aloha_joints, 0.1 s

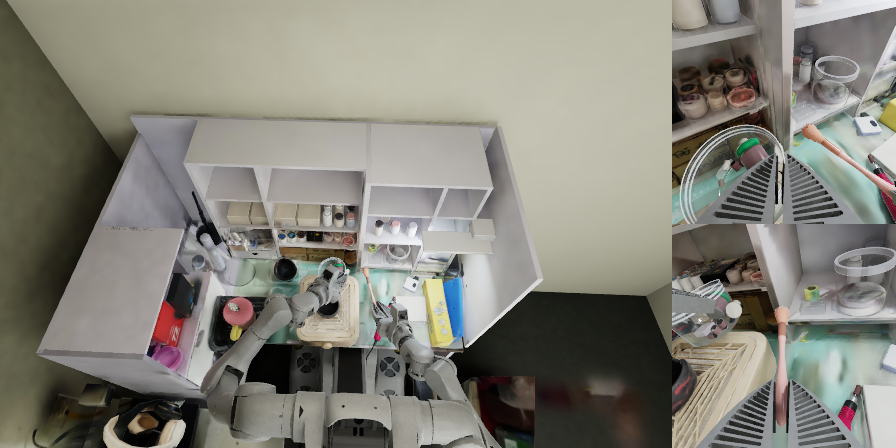R joints -116 -33 -6 -146 55 -46 -28, 427 -92 118, 74 33 -59, 24 -94 -23, 13. L joints 77 36 19 -136 -74 70 39, 517 36 175, 65 -39 -65, -52 -86 0, 5. Camera -87 41 1482, 54 2 -84, 3 -100 0
[1.339, 0.634, 0.324, -2.372, -1.290, 1.215, 0.677, 0.04, -2.022, -0.582, -0.108, -2.545, 0.959, -0.800, -0.495, 0.11]

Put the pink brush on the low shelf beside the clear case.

[1.339, 0.634, 0.324, -2.372, -1.290, 1.215, 0.677, 0.00, -1.938, -0.394, -0.247, -2.515, 0.922, -0.800, -0.709, 0.00]
